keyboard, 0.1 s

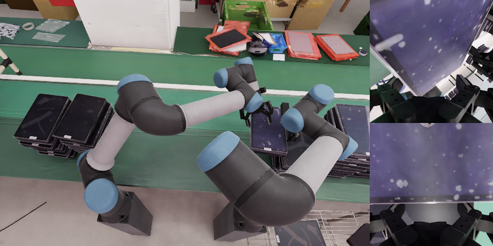R 480 825 485, 2 100 6, 17 -6 98, 85. L 345 793 504, 30 62 -73, 77 -60 -21, 85. Camera 1025, 0 84 54, 100 -1 0

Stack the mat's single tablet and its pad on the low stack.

R> d5 s2 L> d5 f1 s2 x1
